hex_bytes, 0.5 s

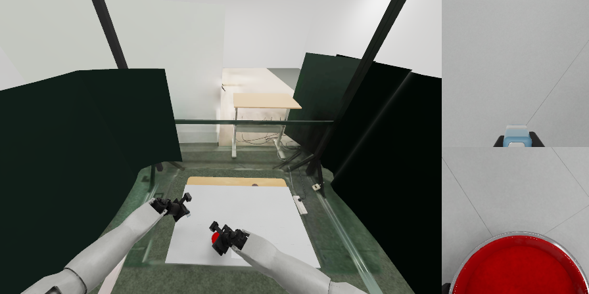R -18 893 329, -47 82 33, 57 -1 82, 80. L -197 812 441, 47 82 33, 58 0 -82, 14. Base. Camera 951, 0 62 79, 100 1 0

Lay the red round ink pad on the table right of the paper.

55CA1865E75C7EA8F23FA96498C929800800800FFF800800800
